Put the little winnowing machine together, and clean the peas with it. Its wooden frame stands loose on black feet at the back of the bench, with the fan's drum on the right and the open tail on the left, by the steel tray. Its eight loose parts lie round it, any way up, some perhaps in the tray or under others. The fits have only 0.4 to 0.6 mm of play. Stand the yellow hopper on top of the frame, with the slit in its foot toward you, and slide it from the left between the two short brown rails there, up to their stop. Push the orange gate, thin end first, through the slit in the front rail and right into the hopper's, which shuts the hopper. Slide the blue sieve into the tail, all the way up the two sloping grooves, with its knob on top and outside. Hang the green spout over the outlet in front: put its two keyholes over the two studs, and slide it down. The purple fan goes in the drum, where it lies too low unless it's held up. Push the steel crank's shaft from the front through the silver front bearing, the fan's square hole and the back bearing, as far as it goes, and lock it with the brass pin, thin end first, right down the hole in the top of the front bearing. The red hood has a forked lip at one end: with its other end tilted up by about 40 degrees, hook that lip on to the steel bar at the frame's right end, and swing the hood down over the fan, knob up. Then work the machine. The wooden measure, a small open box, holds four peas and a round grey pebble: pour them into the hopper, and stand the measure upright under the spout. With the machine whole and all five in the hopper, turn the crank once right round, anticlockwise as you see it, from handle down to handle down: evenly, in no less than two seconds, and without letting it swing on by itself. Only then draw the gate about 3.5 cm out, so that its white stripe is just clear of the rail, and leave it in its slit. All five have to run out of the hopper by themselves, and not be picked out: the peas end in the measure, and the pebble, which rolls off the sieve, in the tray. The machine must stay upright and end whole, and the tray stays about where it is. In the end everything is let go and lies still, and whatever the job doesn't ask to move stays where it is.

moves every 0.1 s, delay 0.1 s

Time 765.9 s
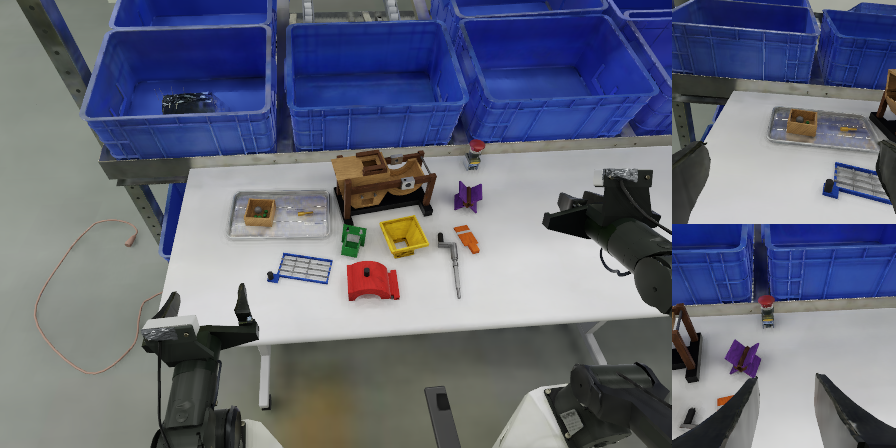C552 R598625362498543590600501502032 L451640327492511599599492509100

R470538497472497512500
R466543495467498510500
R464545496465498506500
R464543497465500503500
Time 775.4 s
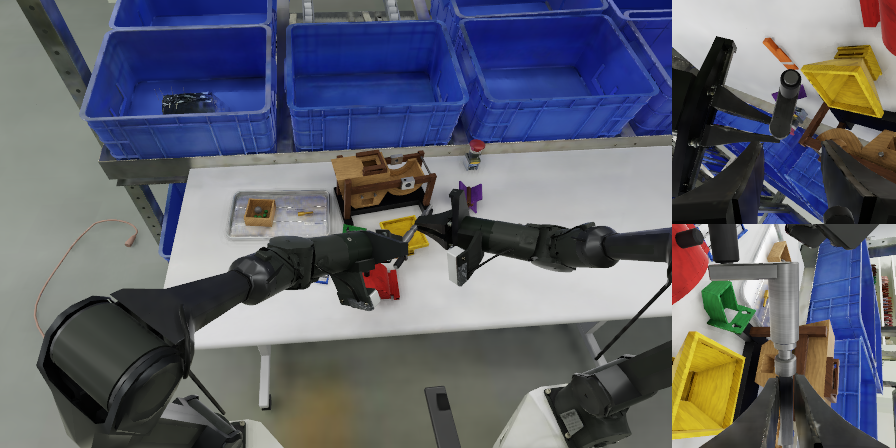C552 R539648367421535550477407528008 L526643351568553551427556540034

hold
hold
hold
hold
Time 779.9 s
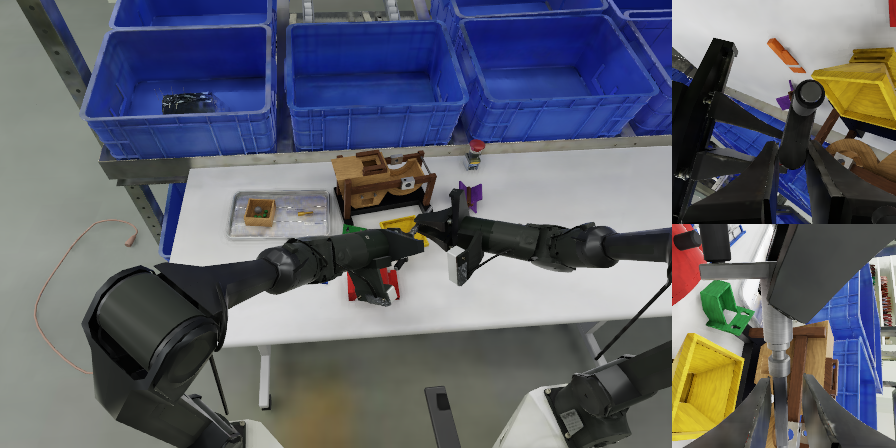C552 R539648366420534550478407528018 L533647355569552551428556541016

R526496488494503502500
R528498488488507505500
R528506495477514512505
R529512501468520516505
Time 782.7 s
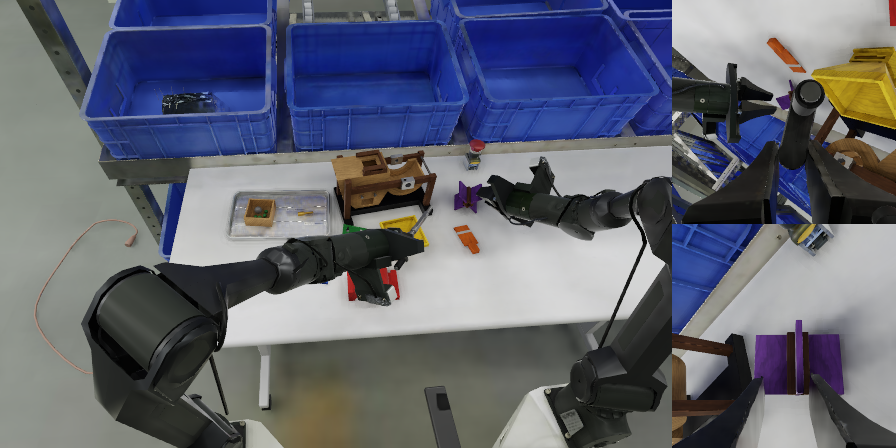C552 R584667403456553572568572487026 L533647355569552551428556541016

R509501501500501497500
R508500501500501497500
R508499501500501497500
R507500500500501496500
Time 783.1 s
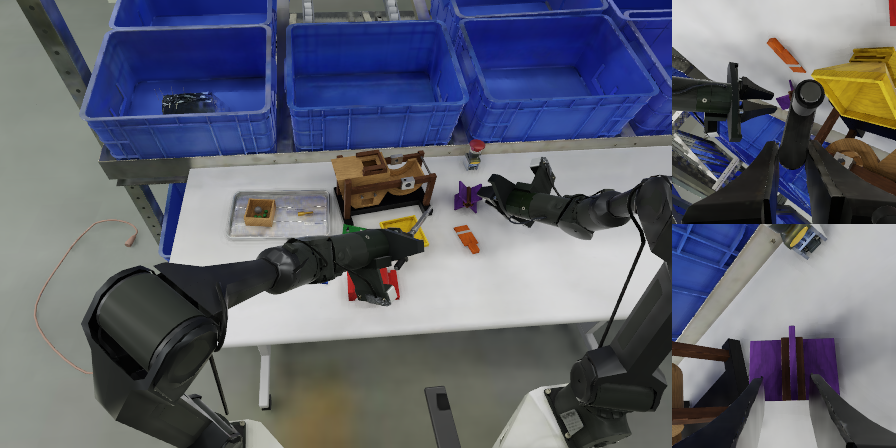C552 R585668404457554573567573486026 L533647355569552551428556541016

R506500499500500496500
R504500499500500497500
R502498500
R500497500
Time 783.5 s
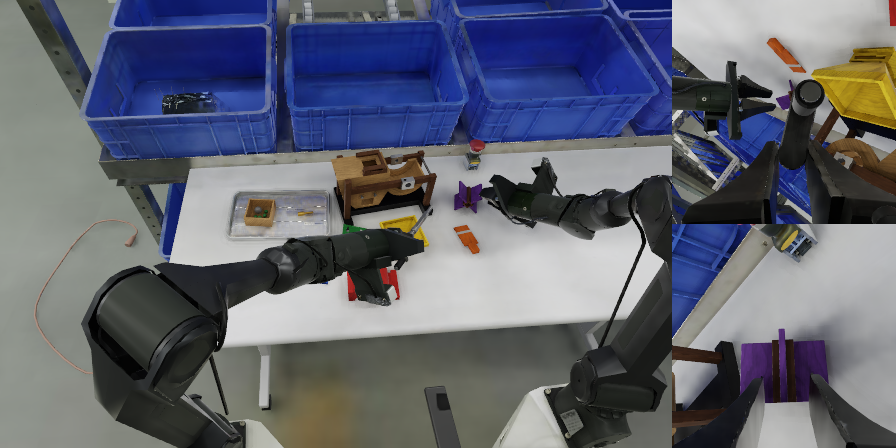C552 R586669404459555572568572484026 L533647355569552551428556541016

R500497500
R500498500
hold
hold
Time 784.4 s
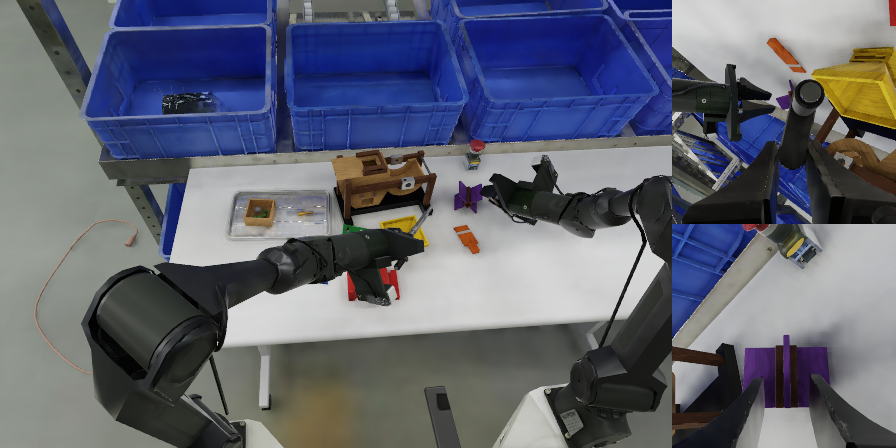C552 R587668405459554573570570487026 L533647355569552551428556541016

R491512512
R491511512
R492509509
R493508507
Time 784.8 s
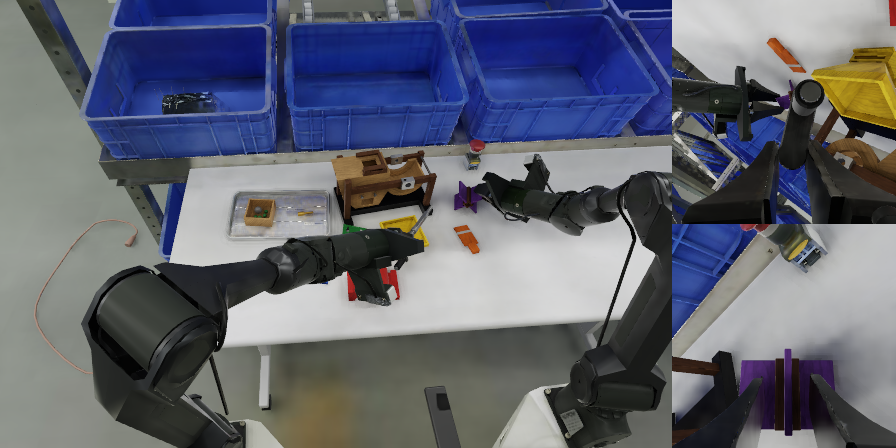C552 R585671409459554574570570488026 L533647355569552551428556541016

R495506504
R496505502
R497504501
R497503501
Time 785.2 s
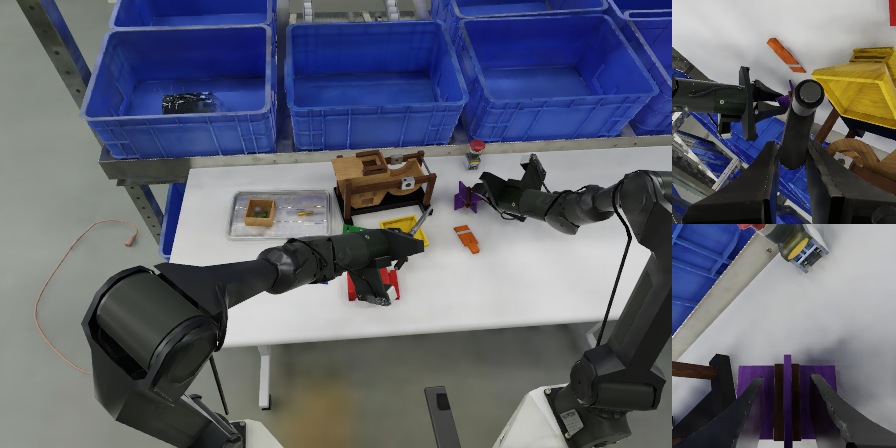C552 R584672410460554574570570487026 L533647355569552551428556541016

R496503501
R497503501
R497503500
R498501500
hold
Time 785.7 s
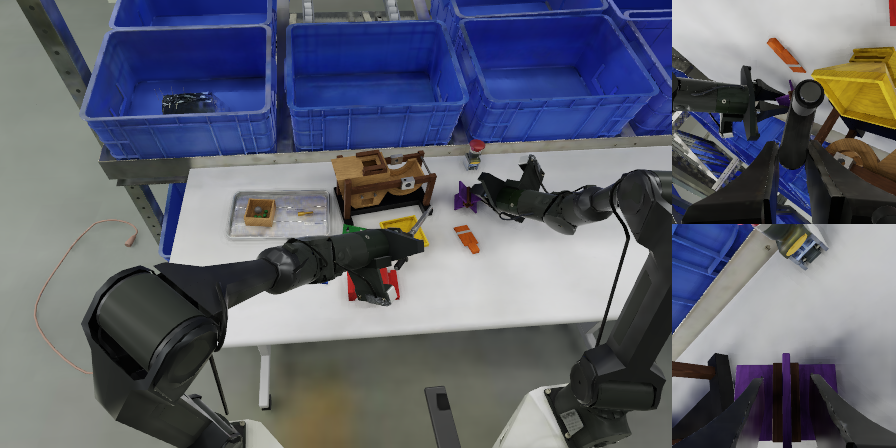C552 R583672411459554574570570487026 L533647355569552551428556541016

hold
hold
hold
R500500500500500501474
R500500500500500501474
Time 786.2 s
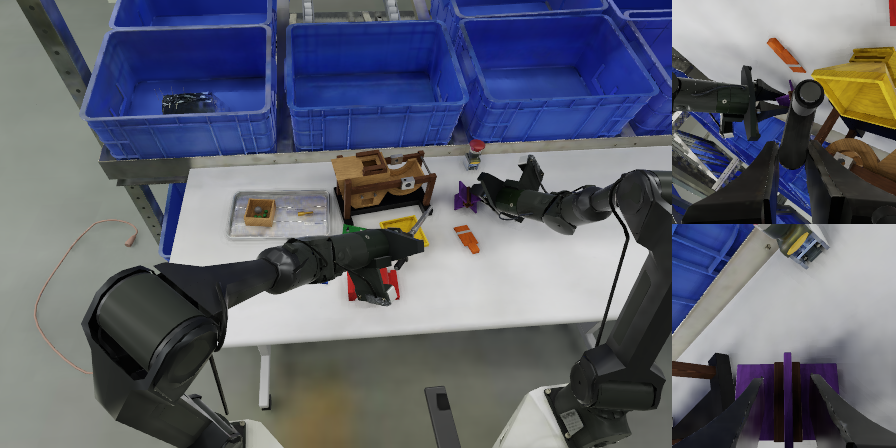C552 R583672411459554574570571487020 L533647355569552551428556541016

R500500500500500500486
hold
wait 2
R500489500
R500478500
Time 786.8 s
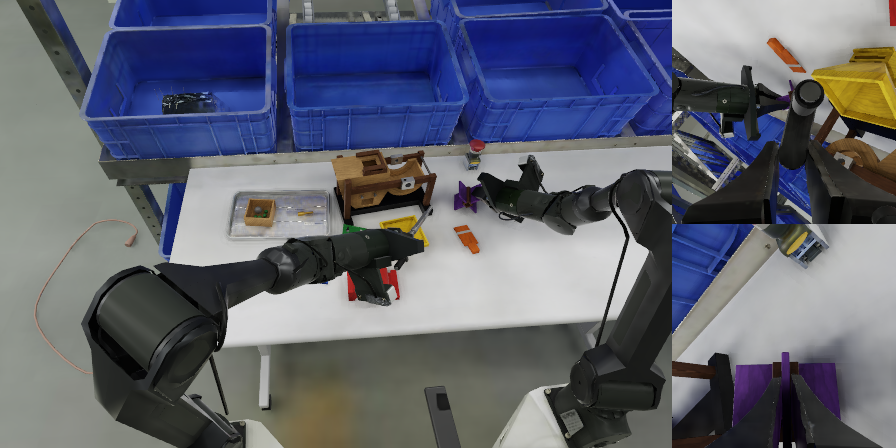C552 R583673411459554573569571486004 L533647355569552551428556541016

R499465500504500494496
R497454501508500488496
R494442501513501482496
R492432501516501479496
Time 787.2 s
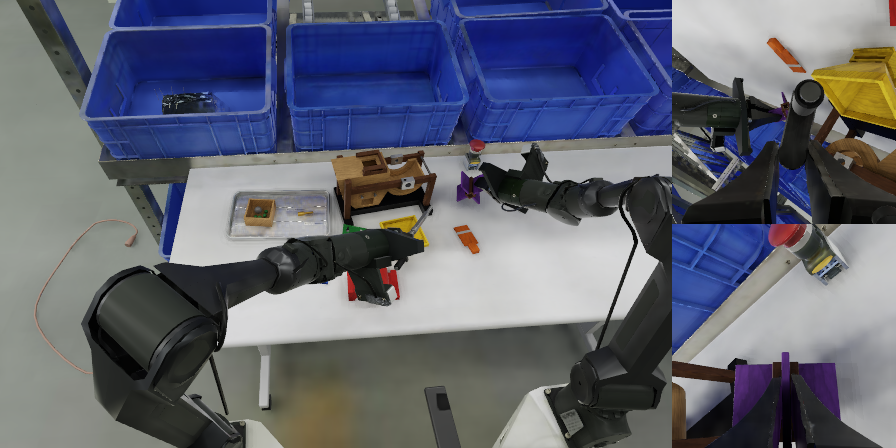C552 R582663411463554576574567489004 L533647355569552551428556541016

R488425501517501481496
R485422500517501484496
R486434499513501484496
R489446499509503483496
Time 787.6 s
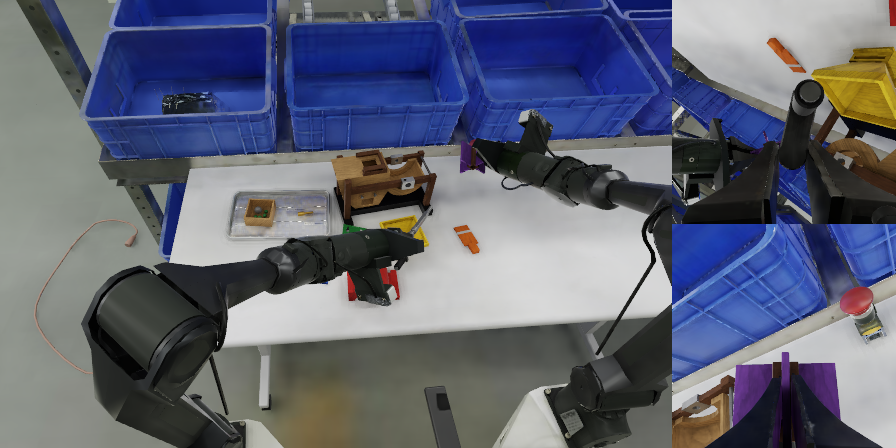C552 R577639412472545585585552501004 L533647355569552551428556541016

R486469496499503478496
R480487493491502474496
R465495493486497473496
R451496494483492475496
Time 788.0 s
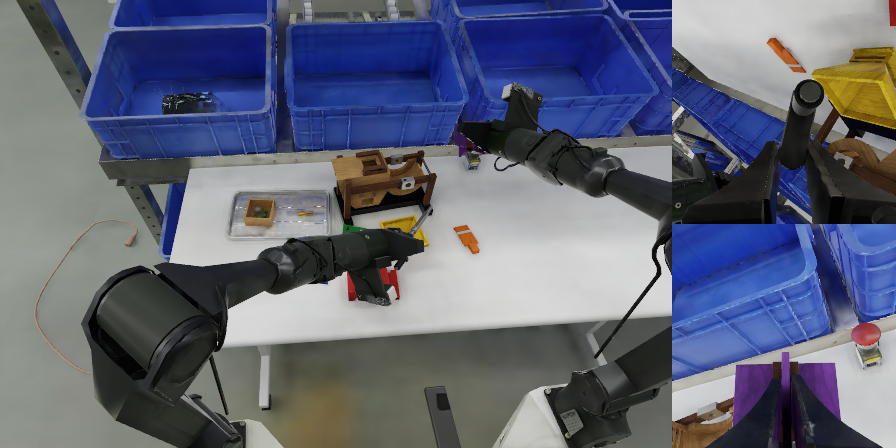C552 R570629411483550585595532500004 L533647355569552551428556541016

R448503496481489477496
R451508496480488479496
R457519497479487480496
R461526499479486482496
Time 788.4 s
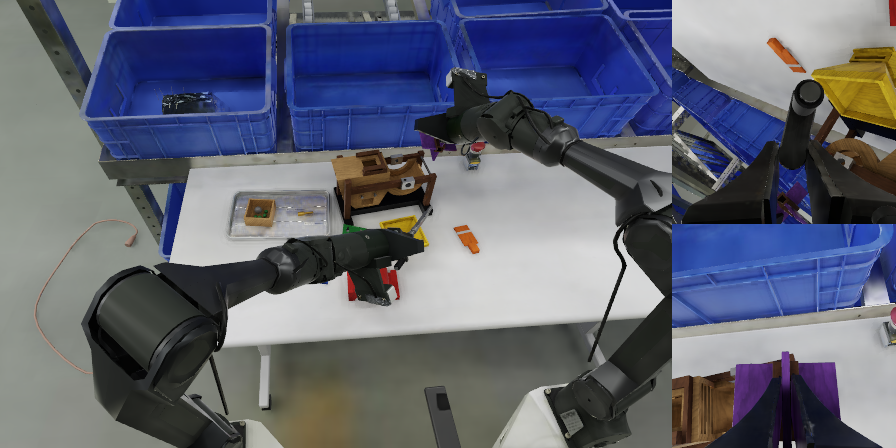C552 R551629410485570570599514507004 L533647355569552551428556541016

R466528504483487485496
R471526509487489488496
R480519513494493493496
R488514514500496496496
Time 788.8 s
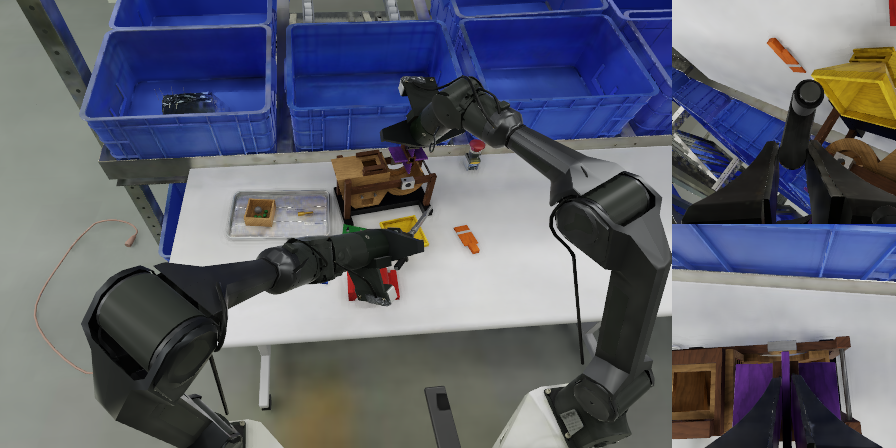C552 R537639413485583553598505520004 L533647355569552551428556541016

R499512507501498496496
R505512501500499496496
R507510498500500495496
R508509497500500495496
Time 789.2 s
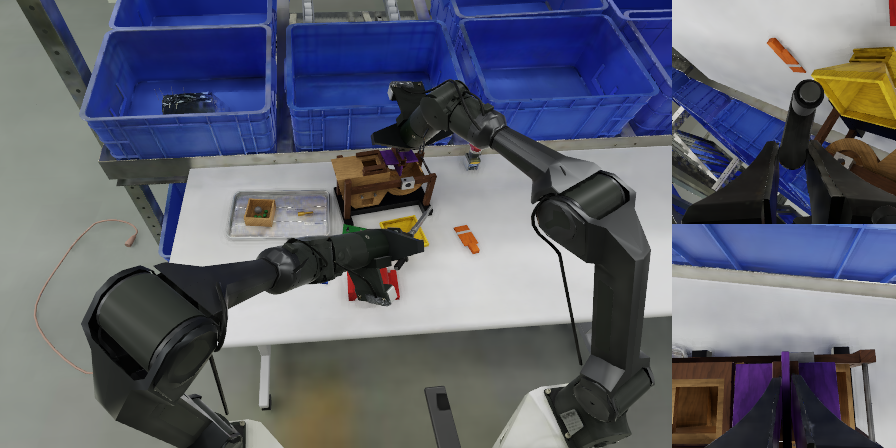C552 R534642415484583553597505522004 L533647355569552551428556541016

R508509497499500495496
R508509497499500495496
R508509497498500494496
R508508497498500494496
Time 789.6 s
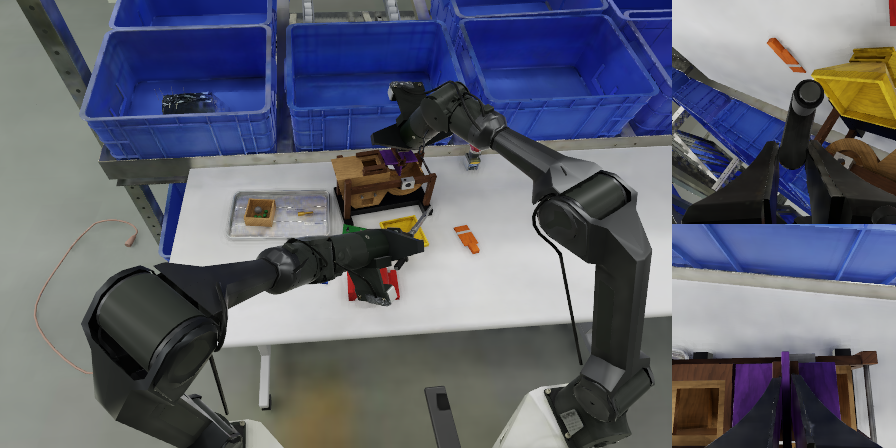C552 R534642415483583553597506522004 L533647355569552551428556541016

R508508497498500495496
R508508497498500495496
R508508497498500496496
R507508497498501497496
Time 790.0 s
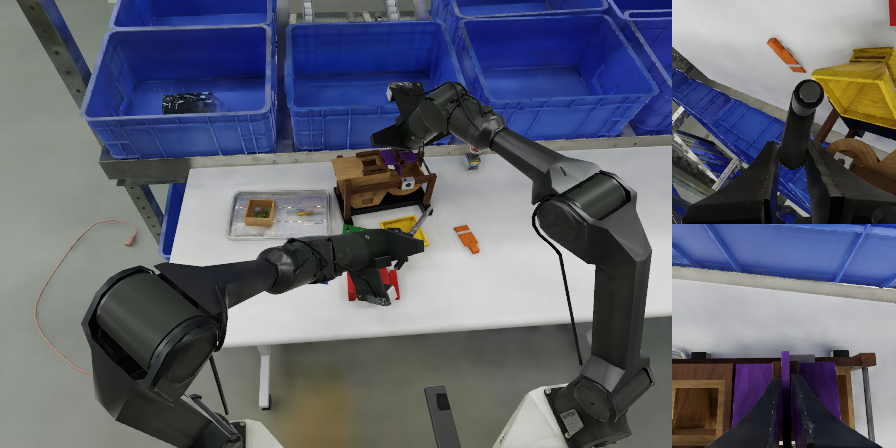C552 R534642415484583554597504523004 L533647355569552551428556541016

R507507497497501497496
R507507497497501498496
R506506498498501498496
R505505498498501498496
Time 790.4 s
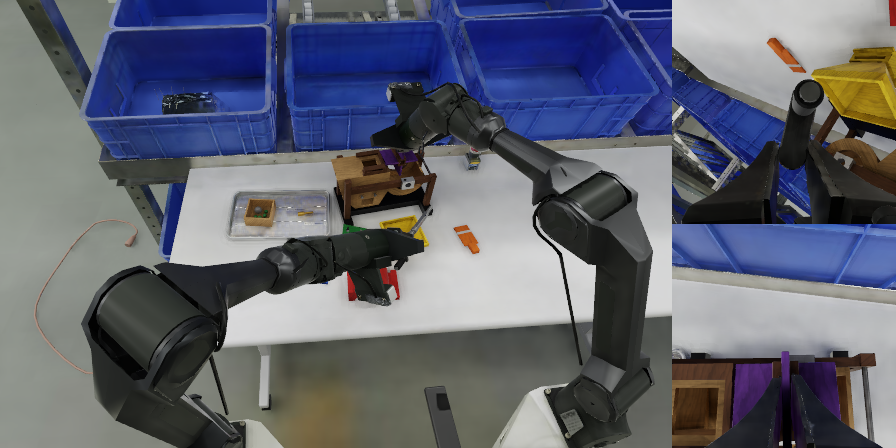C552 R534642415484582555597503523004 L533647355569552551428556541016

R505505498
R504505498
R504505499
R504505499
R504505499
R504505499
R504504499
R504505499
R504504499
R504504499
R504504499
R504504499 L496490495506502502490
R504504499 L491480491512504504490
R504504499 L481466483523507510490
R504505499 L474459477530509514490
R504505499 L471459473532509516490
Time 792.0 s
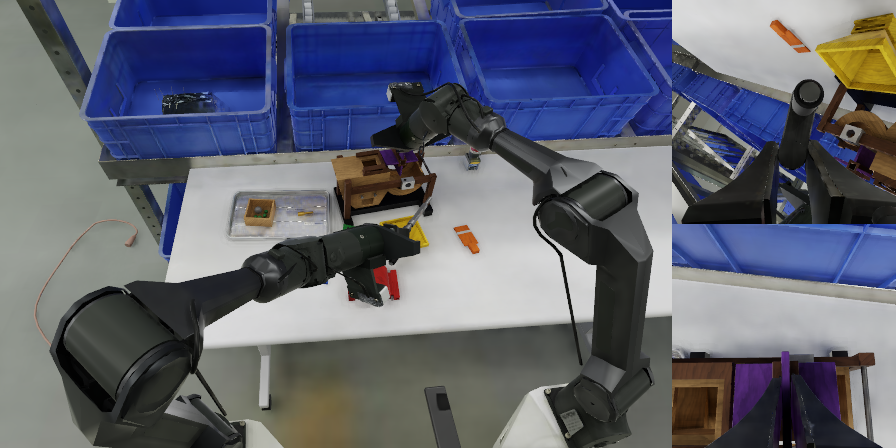C552 R534642415484582555597503523004 L529639353569547556427546551016

R504504499 L471463472531508516490
R504504499 L473473478522503512490
R504505499 L475482484515499508490
R504504499 L484494498501492501490
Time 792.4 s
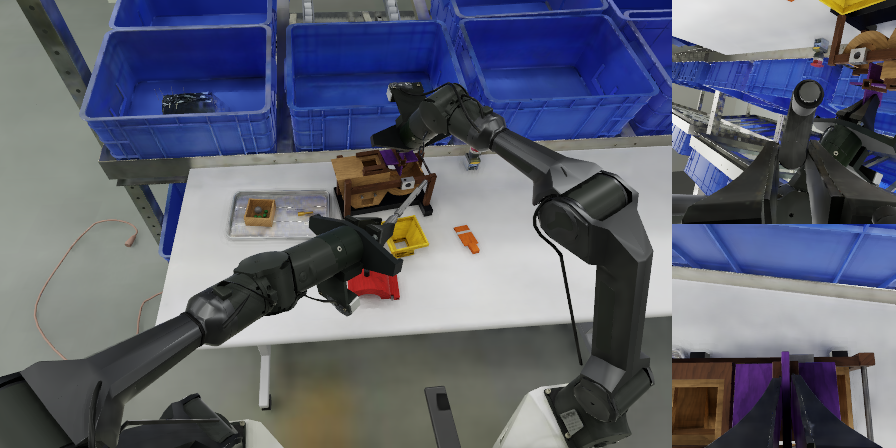C552 R534642415484582555597503523004 L520623344568535564427519566016

R504504499 L491502508490487496490
R504504499 L502512522479480491490
R504505499 L510517531472475488490
R504504499 L518525535469472486490
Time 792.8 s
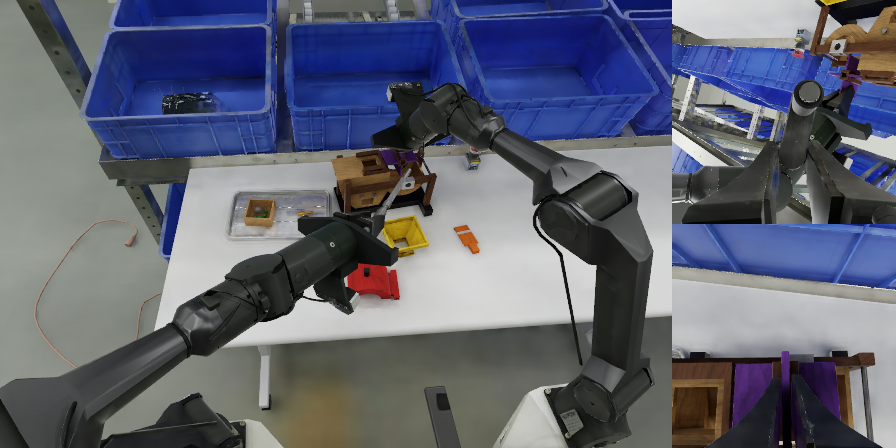C552 R534642415484582555597503523004 L518621347560537571420531552016

R504504499 L522530535468471485490
R504504499 L524533532471469486490
R504505499 L525534529473469487490
R504504499 L522536525478468490490
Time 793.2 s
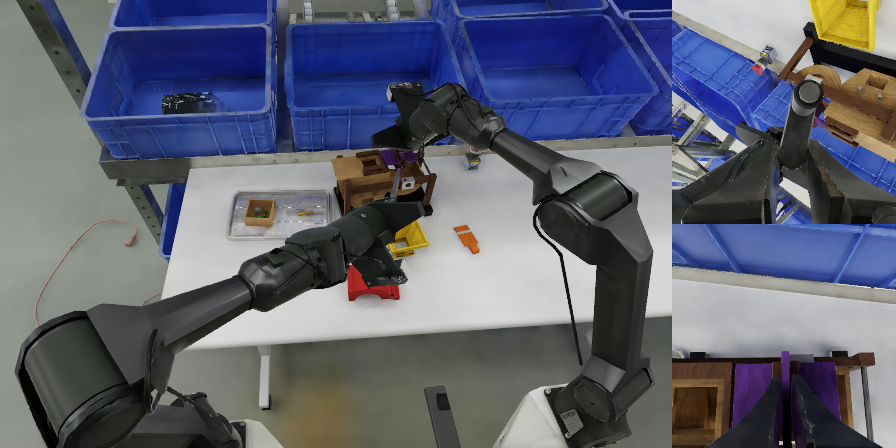C552 R534642415484582555597503523004 L526629357545551573420559508016

R504504499 L519535523483468494490
R504504499 L515533525496475511490
R504504499 L513529527507482526490
R504505499 L515526524515490535490
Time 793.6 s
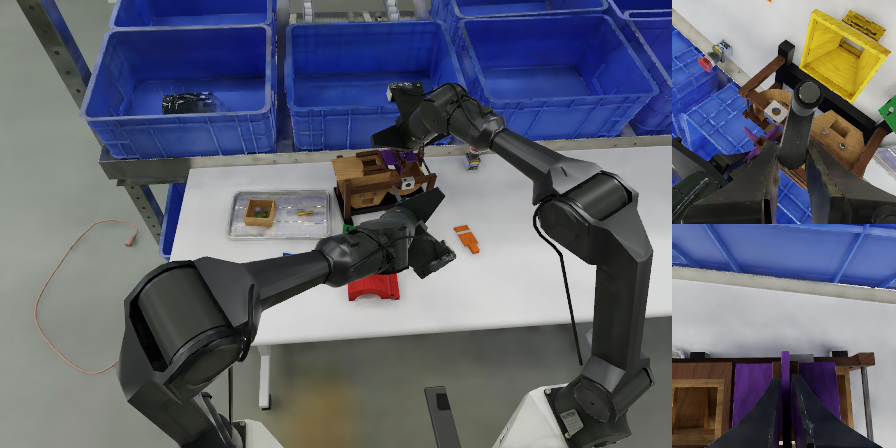C552 R534642415484582555597503523004 L534641364525564573426561472016

R504505499 L518520520520495538490
R504504499 L518513514520497533490
R504504499 L516505510520498529490
R504504499 L512499508518499522490
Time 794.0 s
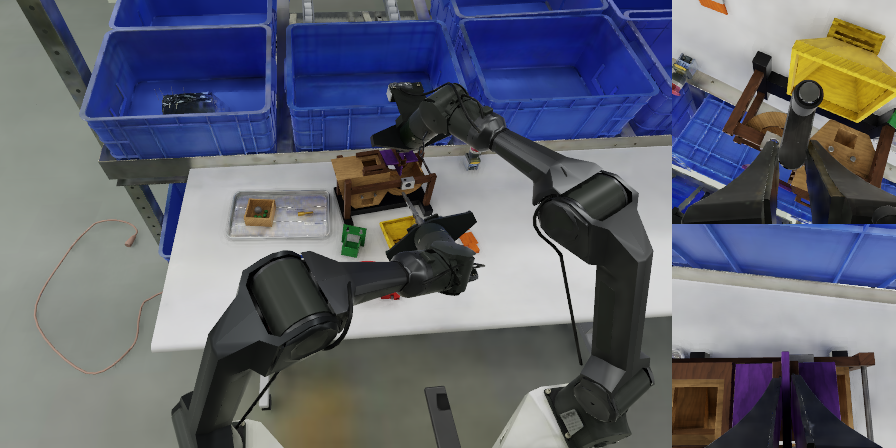C552 R534642415484582555597503523004 L545654368503561579411538474016

R504504499 L510494508516500517490
R504504499 L499491511514500513490
R504504499 L490489515512498511490
R504504499 L485483514512497509490
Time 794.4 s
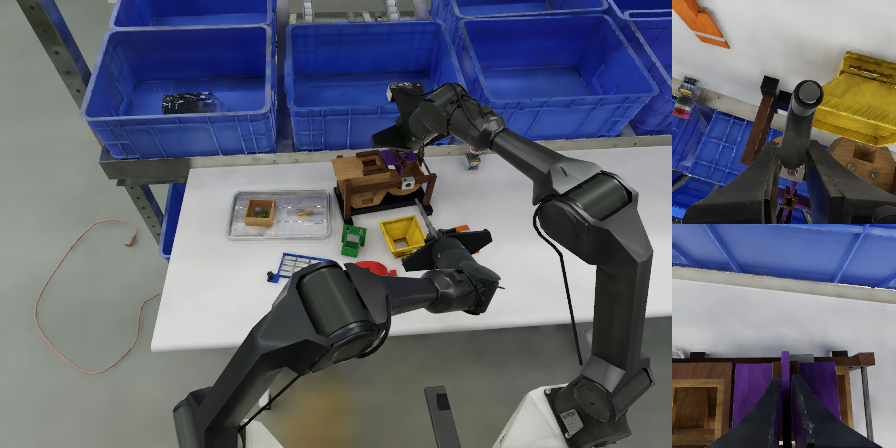C552 R534642415484582555597503523004 L551662368499557582407529479016

R504504499 L485478512511497508490
R504505499 L486474511511497507490
R504504499 L486473511511497507490
R504504499 L486474511511498507490
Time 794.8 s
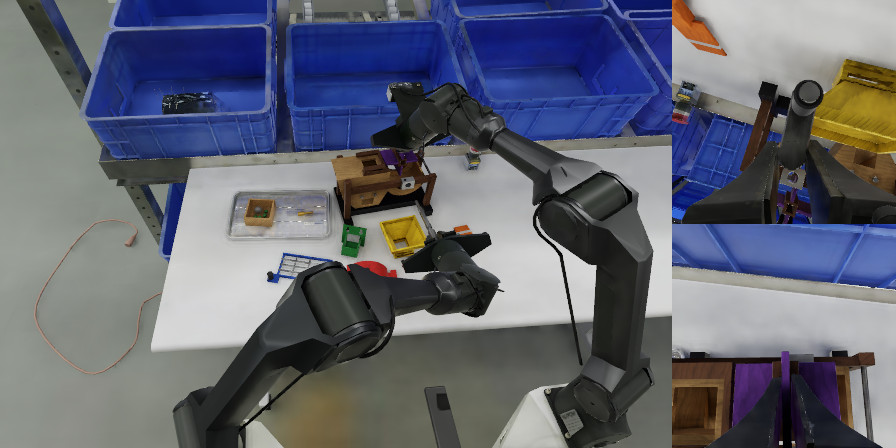C552 R534642415484582555597503523004 L551663369499557582406529479016

R504504499 L485475510511498507490
R504504499 L486477509510497507490
R504504499 L487480507509497506490
R504504499 L490486505506498504490
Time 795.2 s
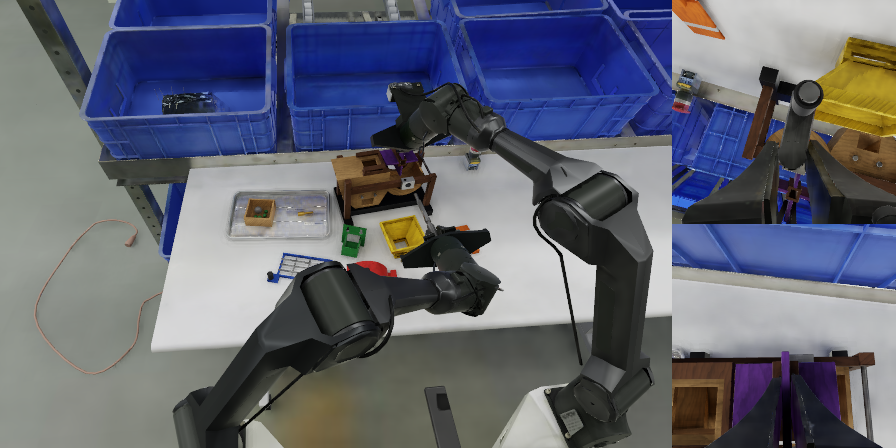C552 R534642415484582555597503523004 L550660370497552585406526480016

R504504499 L494491503504499502490
R504504499 L497496501
R504504499
R504504499
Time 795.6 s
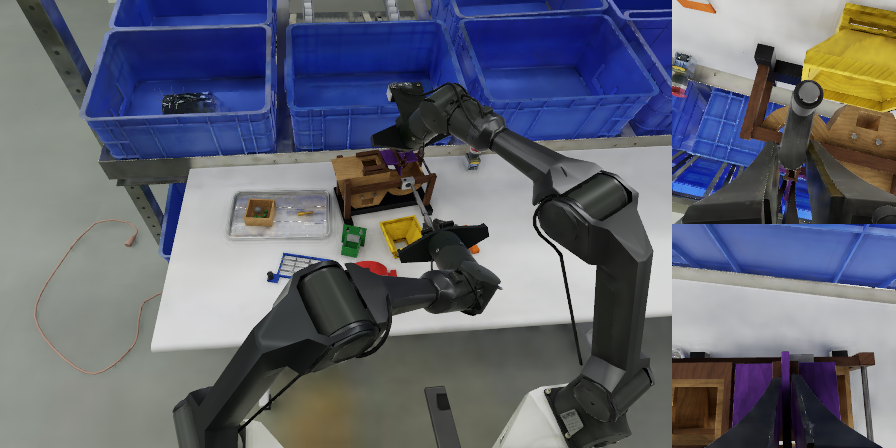C552 R534642415484582555597503523004 L548657371495548588405525481016

R504504499
R504504499
R504504499
R505512497497501498496 L498503502
R506520496495501497496 L496504504498501499490
R506522496495501497496 L496504504
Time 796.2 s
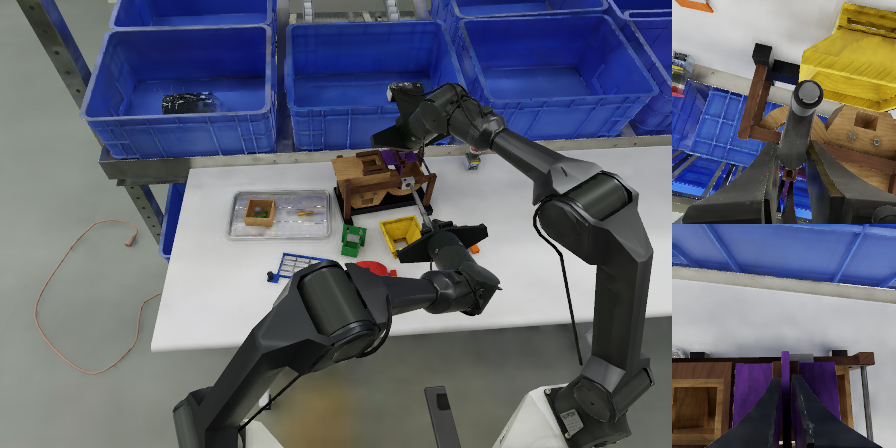C552 R534642415484582555597503523004 L548657372494548588405525480016

R506524497496500497496 L498502505
R506526497496500497496 L501501503
R505527497495501497496 L503501502
R505528497494501496496 L503501501
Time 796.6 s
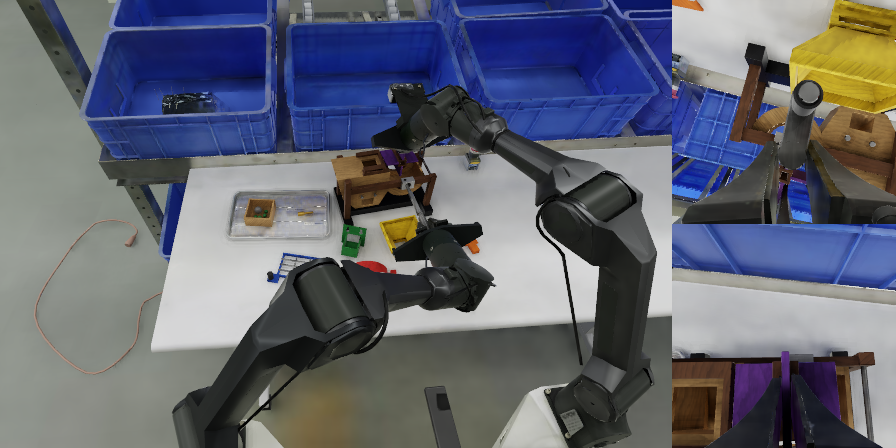C552 R534642415484581556597504523004 L546658373494549587405525480016

R505529497494501496496 L503501501
R505529498494501496496 L503500501
R505529500494500496496 L502501501
R505528500494500496496 L502500501
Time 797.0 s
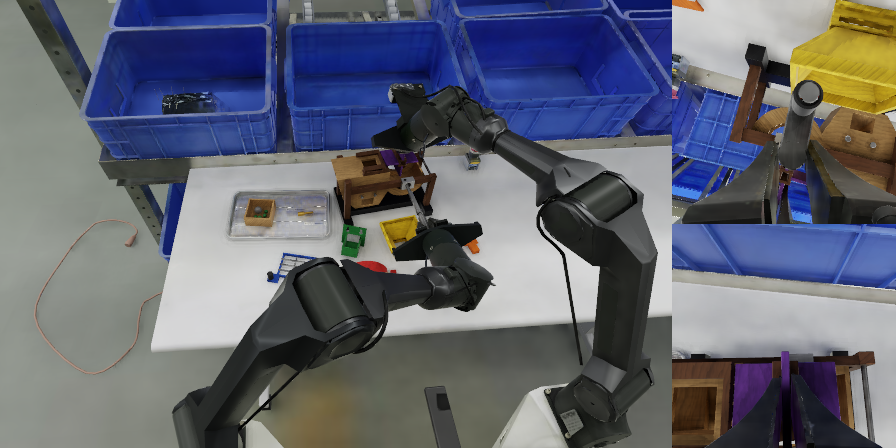C552 R534642415484581556597504522004 L546658373494549587405525480016

R504529501494500496496 L502500500
R505530501495500496496
R505530500496500496496
R505531499498500497496
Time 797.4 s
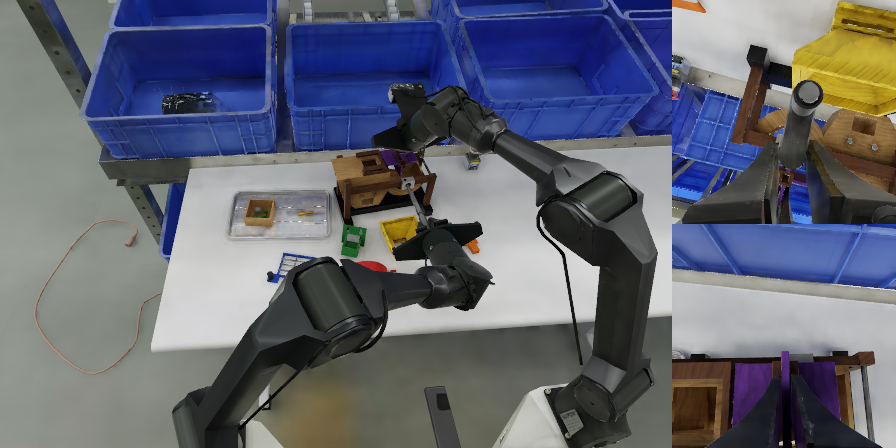C552 R534642415484581556597504522004 L546658373495549587405525480016

R505532498500500497497
R505533497501501498497
R505533497500501497497
R505532497498501497497
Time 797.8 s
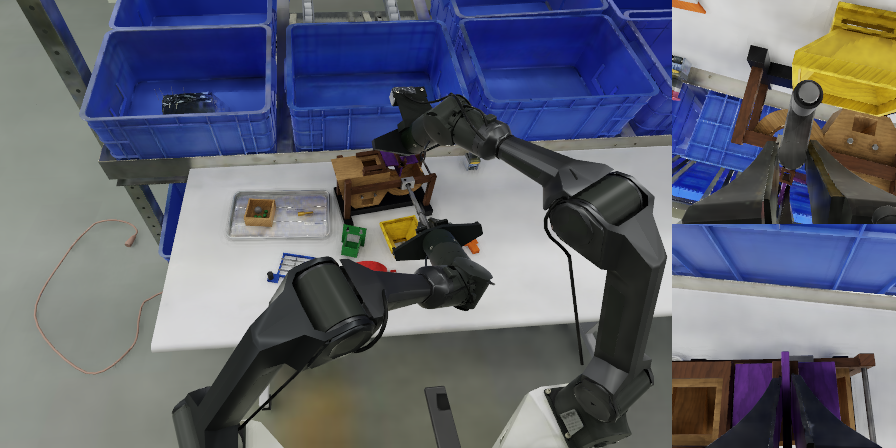C552 R534643415482578561597505523004 L546658373495549587405525480016

R505532498496500496497
R504532498495499495497
R504532498495498494497
R504532498495498494497
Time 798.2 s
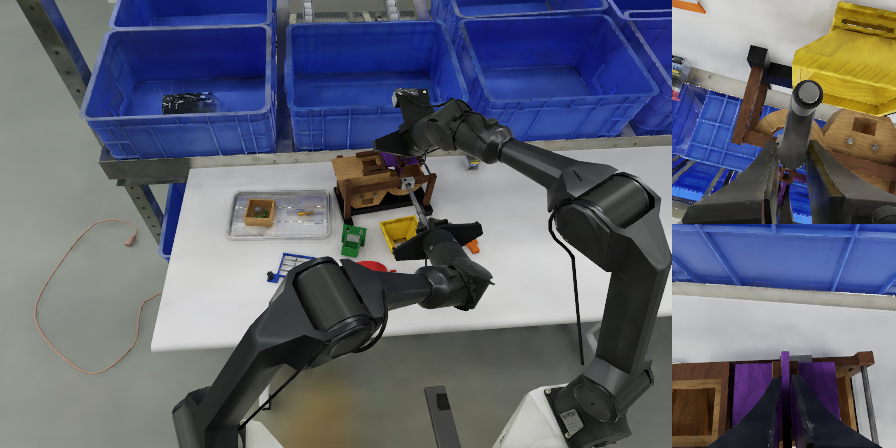C552 R535643414482576562598506521004 L546658373495549587405525480016

R504532498495498494497
R504532498495498494497
R504532498495499494497
R504532498495499494497
R504532498495498494497
R504532498494498494497
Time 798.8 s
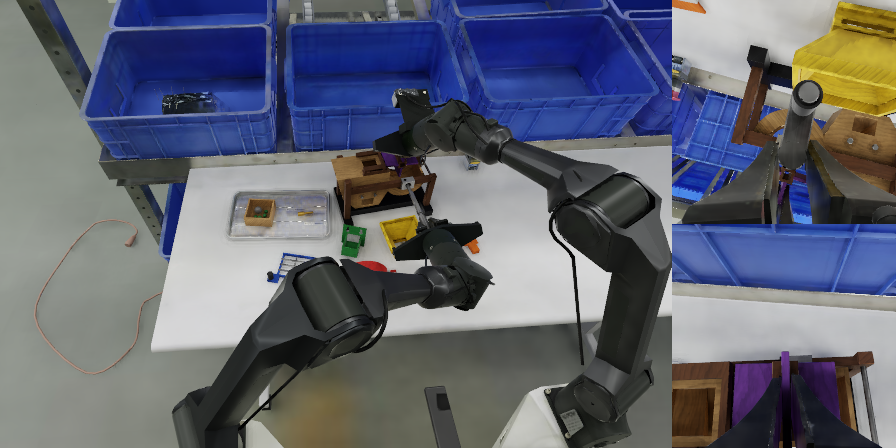C552 R535643414482576563598506521004 L546658373495549587405525480016

R504532498494498494497
R504532498494498494497
R500500500500500500497
hold
R500504500
R500505500
R500504500
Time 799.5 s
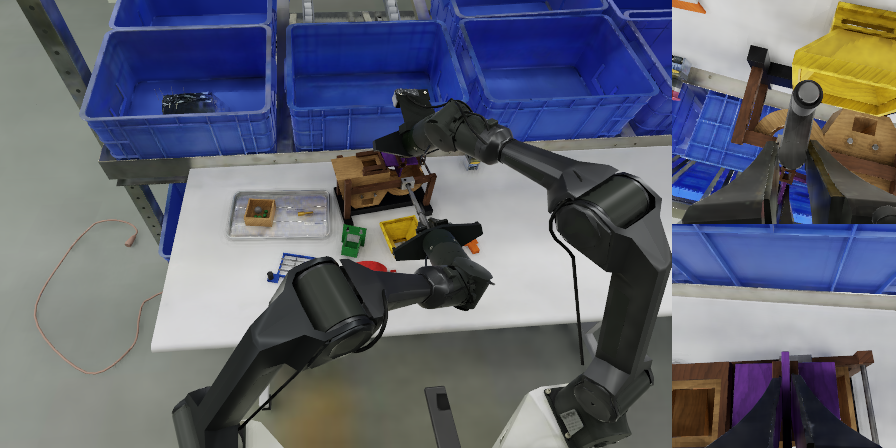C552 R535643414482576563598506520004 L546658373495549587405525480016

R501503500498499498497
R501503500497499497497
R503503500493498494497
R503503501491497493496
R500504502491497495496
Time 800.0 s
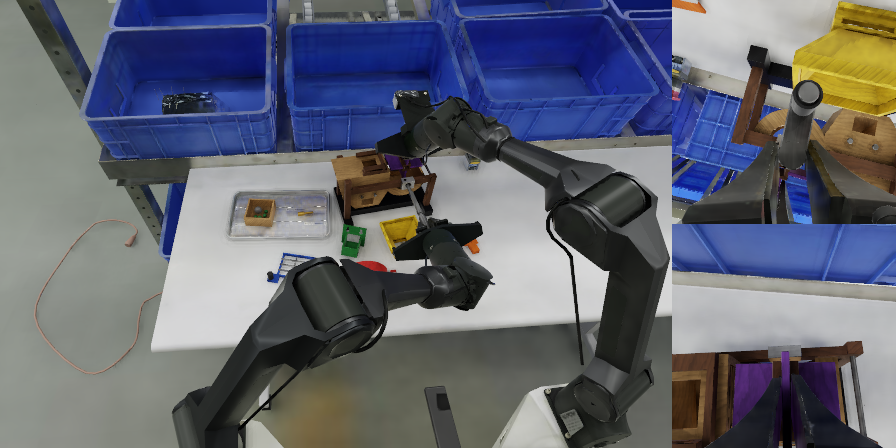C552 R538647413489582557598500519004 L546658373495549587405525480016

R492489504495497500496
R492491503498498501496
R492494503499498502496
R492493503501499503496
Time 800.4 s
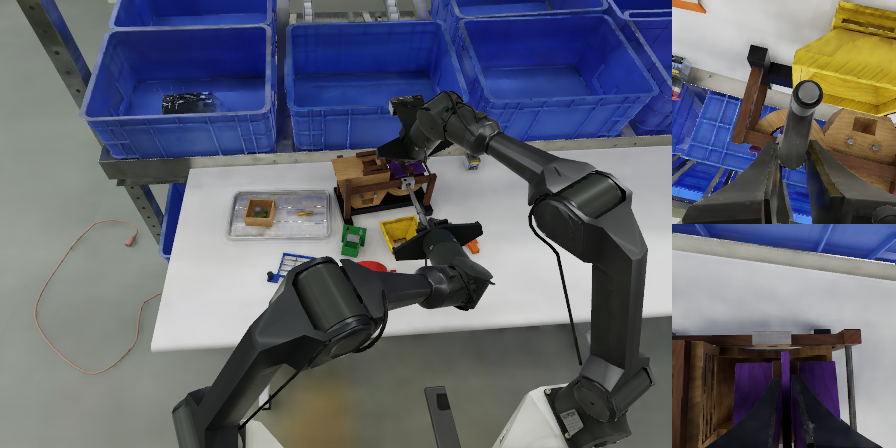C552 R539649413493587549597496522004 L546658373495549587405525480016

R492492503501499503496
R493492503502500504496
R493492502502500504496
R493492503502500504496
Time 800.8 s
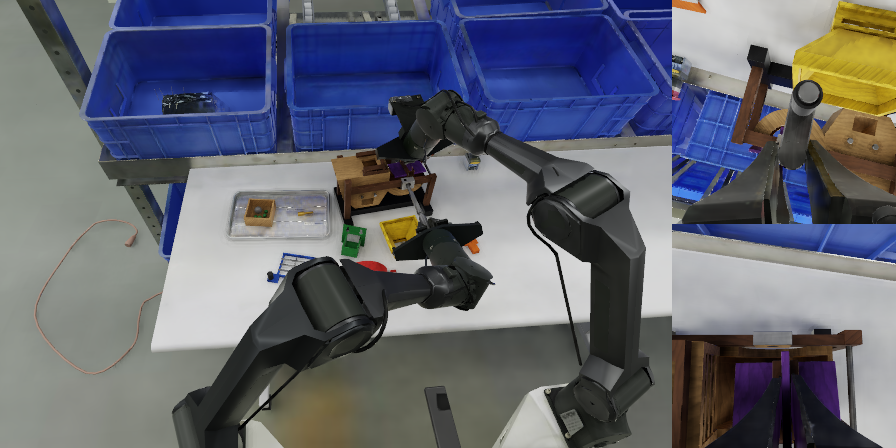C552 R539650413493587548597495522004 L546658373495549587405525480016

R493492503502499504496
R493492502502500504496
R493493502502500503496
R494494501
R494494501
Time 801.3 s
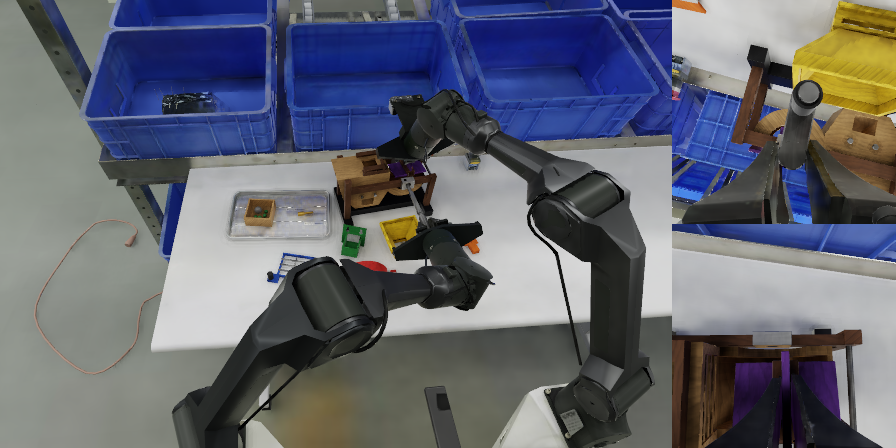C552 R539650413493588548597496522004 L546658373495549587405525480016

R495494501
R495494501
R495495501
R496495501
R496495501
R497495501
R498495502
R498495502
R498496502
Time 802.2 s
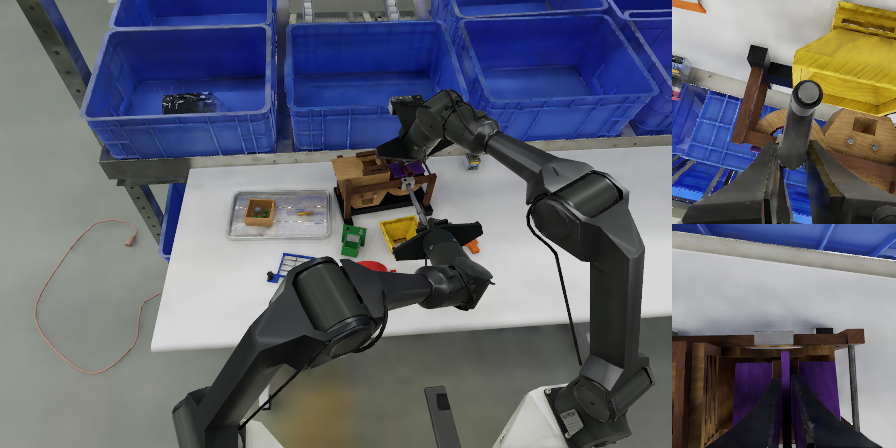C552 R538650413492588547598497522004 L546658373495549587405525480016

R499496502
R500496501
R500496501
R500497501
R500497501
R500497501
R500497501
R500498501
R500498501
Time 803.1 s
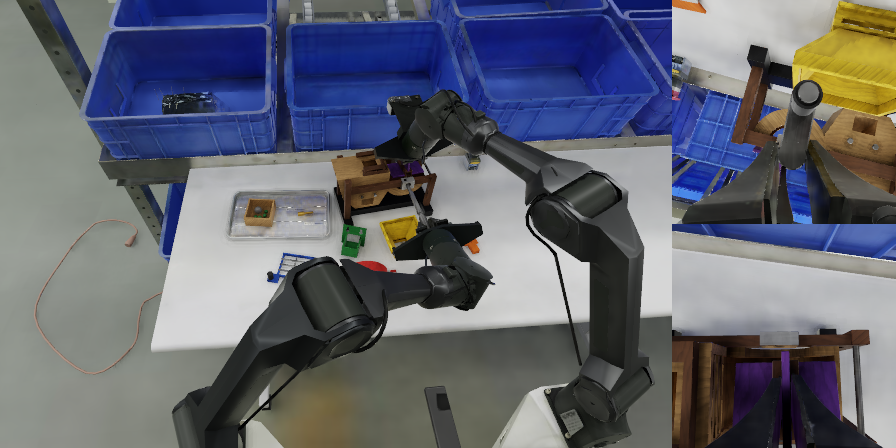C552 R538650413492587548597497522004 L546658373495549587405525480016

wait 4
R499502500 L500500500501500501490
R498505499499501501496 L501499500502500502490
R498508499
R499511499
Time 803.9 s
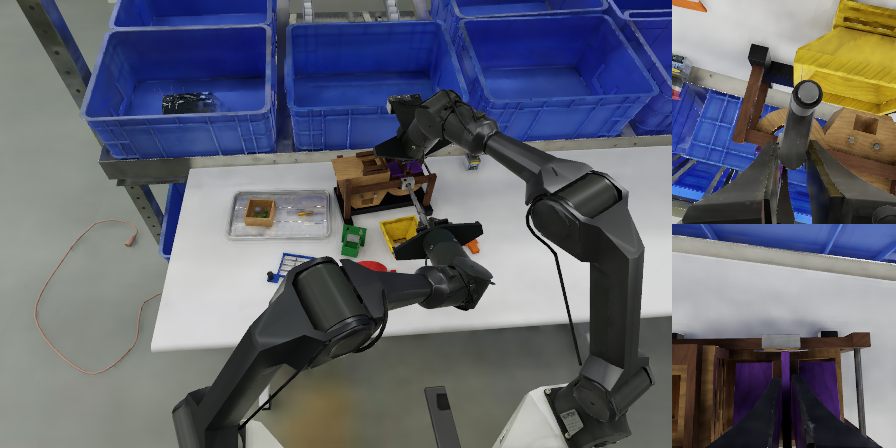C552 R537649414491587548598498522004 L547658373495549587405525481016

R500513499
R500514499
R500513499
R501512499
